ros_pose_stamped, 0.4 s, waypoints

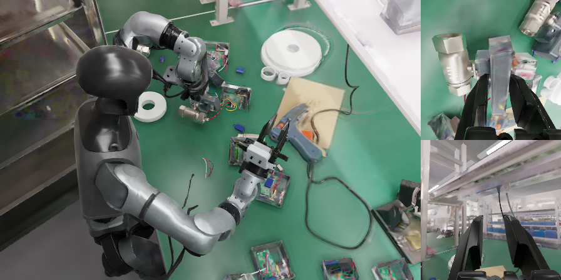R 375 -81 264, 60 54 59, 69 -73 -4, 23. L 253 188 100, 22 29 -93, 61 71 36, 22. Camera 74 -572 972, 15 56 -82, 96 -27 0
right_pose: {position: {x: 0.3750, y: -0.0806, z: 0.2638}, orientation: {x: -0.427, y: -0.152, z: -0.825, w: 0.338}}
right_gripper: {position: 0.0233}
left_pose: {position: {x: 0.2530, y: 0.1878, z: 0.0998}, orientation: {x: 0.340, y: 0.923, z: 0.175, w: 0.053}}
left_gripper: {position: 0.0218}

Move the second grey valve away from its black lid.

right_pose: {position: {x: 0.3751, y: -0.0806, z: 0.2638}, orientation: {x: -0.428, y: -0.151, z: -0.825, w: 0.338}}
left_pose: {position: {x: 0.2529, y: 0.1845, z: 0.1334}, orientation: {x: 0.335, y: 0.924, z: 0.176, w: 0.058}}
left_gripper: {position: 0.0000}
